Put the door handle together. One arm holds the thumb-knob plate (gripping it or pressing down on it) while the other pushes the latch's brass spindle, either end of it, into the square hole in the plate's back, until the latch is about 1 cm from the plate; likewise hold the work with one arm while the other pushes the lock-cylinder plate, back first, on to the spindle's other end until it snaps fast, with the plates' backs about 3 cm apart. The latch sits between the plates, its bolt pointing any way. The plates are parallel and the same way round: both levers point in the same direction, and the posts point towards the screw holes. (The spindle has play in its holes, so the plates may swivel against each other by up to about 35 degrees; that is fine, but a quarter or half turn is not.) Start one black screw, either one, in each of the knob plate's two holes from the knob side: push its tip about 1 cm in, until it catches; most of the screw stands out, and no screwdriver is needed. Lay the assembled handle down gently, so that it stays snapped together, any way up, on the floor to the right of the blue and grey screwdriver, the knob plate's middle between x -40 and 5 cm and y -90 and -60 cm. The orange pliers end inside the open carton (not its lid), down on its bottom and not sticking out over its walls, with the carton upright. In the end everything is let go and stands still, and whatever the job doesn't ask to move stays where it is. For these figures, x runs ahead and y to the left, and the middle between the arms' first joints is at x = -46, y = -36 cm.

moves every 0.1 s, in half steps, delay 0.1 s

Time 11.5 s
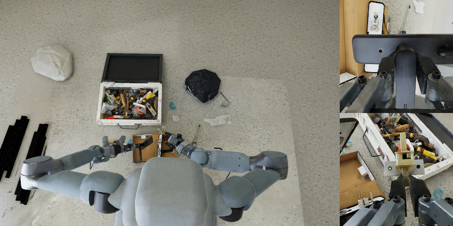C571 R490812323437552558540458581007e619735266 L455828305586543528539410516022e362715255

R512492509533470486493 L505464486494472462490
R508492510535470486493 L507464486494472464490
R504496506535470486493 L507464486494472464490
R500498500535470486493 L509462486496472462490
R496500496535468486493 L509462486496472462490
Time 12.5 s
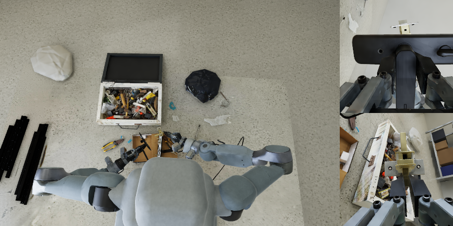C571 R486809321417535543485411542007e620728272 L463811303579498562476407528022e366729248

R488500497522482493493 L533492524
R490502497516486493493 L523492521
R494502496510490496493 L513496513
R496502496506494498493 L506494508
L504496506
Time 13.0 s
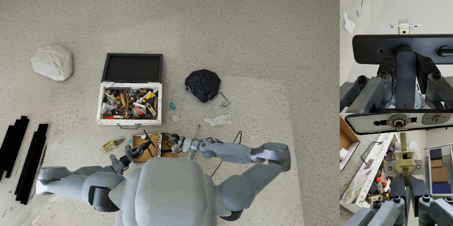C571 R483809319414533538476407528007e619728274 L468810306579498562476407527022e367732248

L504496506
L502498506
L502496506
L502496506
L502496506
L502498506
L502498506
L502498504
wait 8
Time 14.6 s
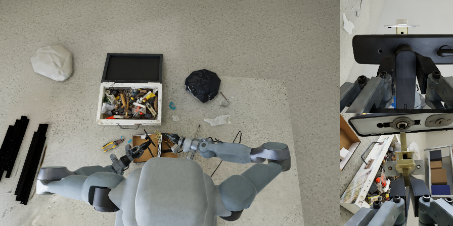C571 R483809319414533538476407527007e619728274 L468810307578497562476407527022e367732248

R498500496
R494500494502498500493
R492498490
R492500490500496500493
R494500490
R494500494
R496502496
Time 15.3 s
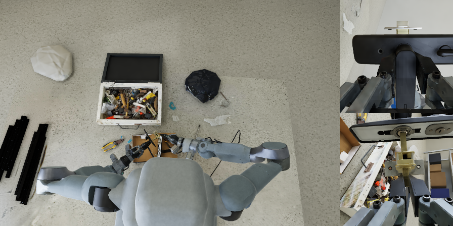C571 R481809318413533536476407526007e618728275 L468810307578497562476407527022e367732248

R494500496
R494500494
R494500494
R494502492
R494502492
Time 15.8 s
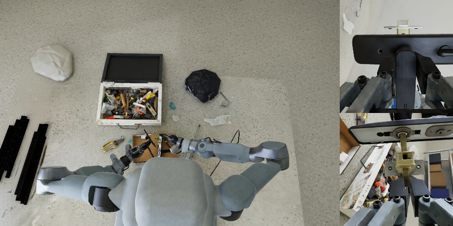C571 R480809318413533536476407526007e617729275 L468810307578497562476407527022e367732248

R494502492
R494502492
R492502490
R489502489
R487502487
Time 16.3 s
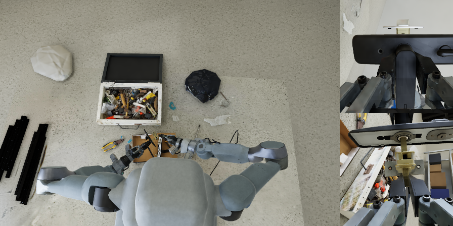C571 R479809316413533536475407526007e617730276 L468810307578497562476407527022e367732248

R487502487
R487500489
R490500491
R492500490
R492502490
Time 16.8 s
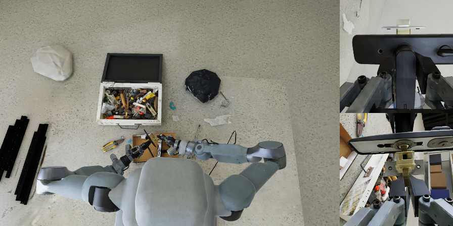C571 R477810315413533536475407526007e616731276 L468810307578497562476407527022e367732248

R489500489
R487500487
R487500487
R487500487
R487500487
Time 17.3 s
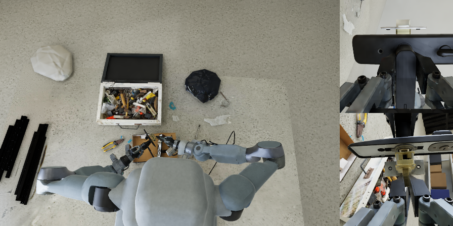C571 R475810314413533537475407526007e615732277 L468810307578498562476407527022e367732248

R487500487
R491500488
R492498490
R494498490
R494498490
R494498490
R494498490
R494498490
R494498490
R498500496500500500517
R502500500500500500517
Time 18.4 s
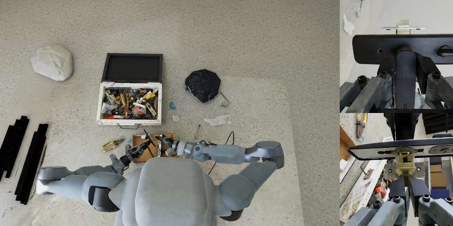C571 R474810314413533537475407526009e614733277 L468810307578498562476407526022e367732248

R502500500500500500514
R504502502500500500505
R519500511
R535500520
R554504529494506496507
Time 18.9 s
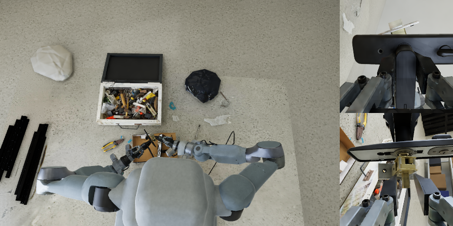C571 R476809314412532535476406525023e616731276 L469810307578497562476407527022e367732248

R566510533488508495507
R559516513474514495507
R552524497462520492500
R543524478458520492500
R541522478458520494500e522488465
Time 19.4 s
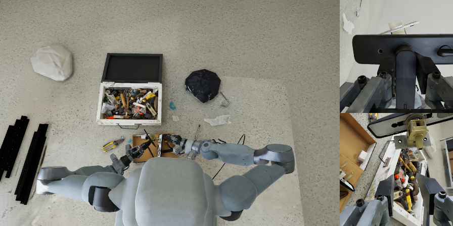C571 R490815315420548535476419554031e622725271 L468810307578497562476407527022e367732248

R543524480456522492500e520490467
R543526478456522492500
R541524478456520492506
R543526478456522492506
R543524482458522492506
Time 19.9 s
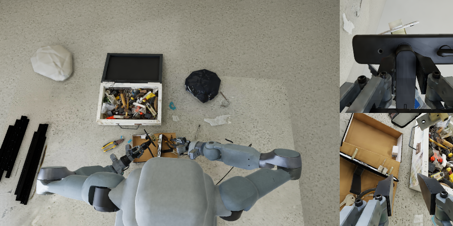C571 R501823307430566525485451586036e626722265 L468810307578497562476407527022e367732248

R543526480457520490500
R545526484457522490500
R545526486458522492500e505500486
R545532486457520490505e501506490
R543536484457522490505
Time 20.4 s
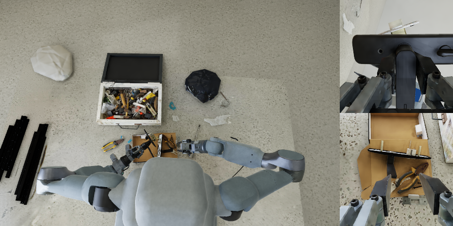C571 R510830300438578507500491600040e626722264 L468810307578498562476407527022e367732248

R514546491474514493500
R488556497486508497500
R474554497492504498500
R478552501
R484538501
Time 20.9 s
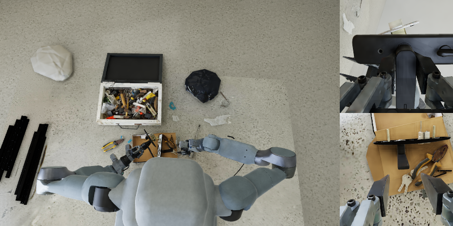C571 R507841299440580500507504600042e622728268 L468810307578498562476407527022e367732248

R492528498
R500516498
R504508498
R506504498
R506504498
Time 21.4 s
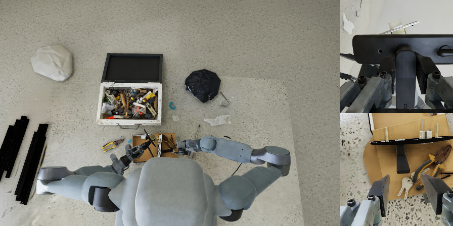C571 R506844299441580500507505600042e619731270 L468810307578497562476407527022e367732248

R504502500
R504502500
R504502500
R504502500
R504502500
R504502500
R504502500
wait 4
R490516499
R480530497502498500500
R464544496
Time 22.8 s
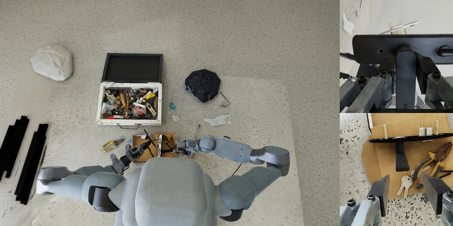C571 R505847299441581501507504600042e617734270 L468810307578497562476407527022e367732248

R456554498
R458556498
R474538499
R480530499
R478528501
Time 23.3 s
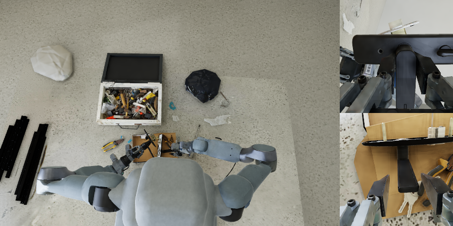C571 R497858299441581500507504600042e609742274 L468810307578497562476407527022e367732248

R476526499
R482522501
R484518501
R486514499e486518495
R486512499e488516495
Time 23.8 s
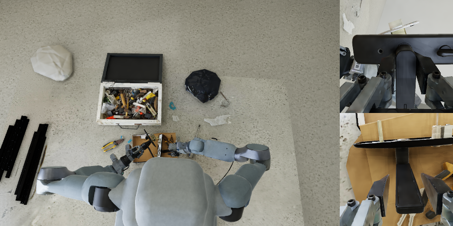C571 R493864298441581500506504600042e605746275 L468810307578497562476407527022e367732248

R486510503
R486510505
R486510505
R488504505
R492498504502500500460
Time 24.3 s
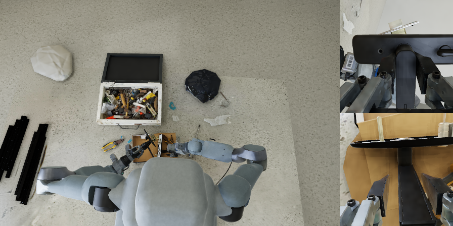C571 R491867298441581500506505600042e603749274 L468810307578497562476407527022e367732248

R494496504502500500460
R494496502500500502469
R492496502500500502479
R492496502500500502479
R492494502500500502479
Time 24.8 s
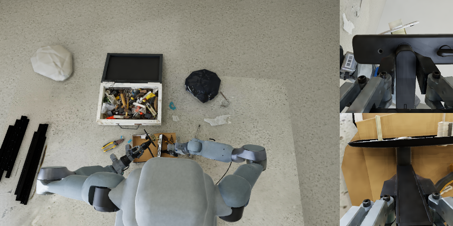C571 R491867298442581500506504600022e603748274 L468810307578497562476407527022e367732248

R492494502
R492496502
R492496502
R492494502
R492494502
R492496502
R492496502
R492494502
R492494502
R492496502
R492496502
R492494502
R492494502
R492496502
R492496502
R492494502
R492494502
R492496502
R492496502
R492494502
R492494502
R492496502
R492496502
R492494502
R492494502
R494486502
R496476502
R500458504502498502490
R500444508
R513430517512496499490
R525424523520494497490
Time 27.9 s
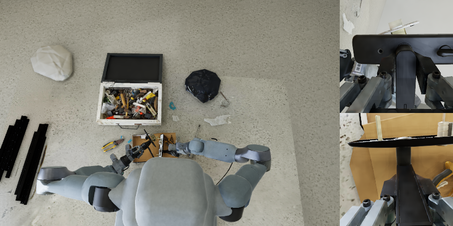C571 R495859298444583501505502600022e609743273 L468810307578497562476407527022e367732248

R542420532530492495490
R554422533538488490490
R556422533541488488490
R552420533541486488490e548448464
R540418532541486488490
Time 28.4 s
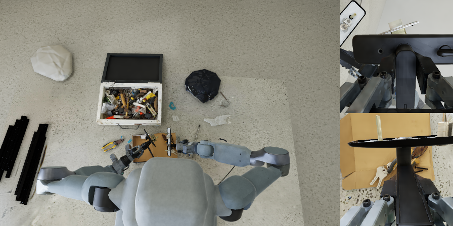C571 R512842307453585524494469595022e621730268 L468810307578497562476407527022e367732248

R530416535541488488490
R510412534544486490490 L508500500
R500412530543486488490 L516500499
R489412527541486488490 L532500498
R481408527541486488490 L544498498
